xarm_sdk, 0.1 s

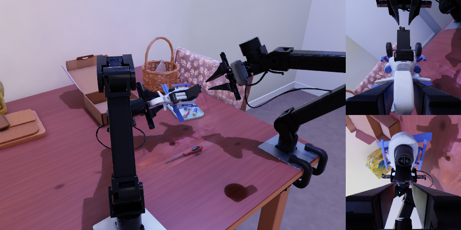R 237 -145 199, 60 65 -46, -67 10 -73, 27. L 324 -12 136, -6 -100 -7, -68 9 -73, 24. Camera -486 516 633, 71 -50 -50, -57 -82 0
right.set_servo_cartesian([236.8, -145.4, 199.2, -122.1, 30.0, -59.9])
right.set_gripper_position(257)
left.set_servo_cartesian([324.4, -11.8, 135.8, -95.2, -43.2, 179.8])
left.set_gripper_position(231)

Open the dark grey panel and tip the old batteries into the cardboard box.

right.set_servo_cartesian([235.9, -143.4, 203.7, -121.2, 30.7, -58.7])
right.set_gripper_position(272)
left.set_servo_cartesian([324.7, -12.1, 135.8, -95.2, -43.2, 179.8])
left.set_gripper_position(0)
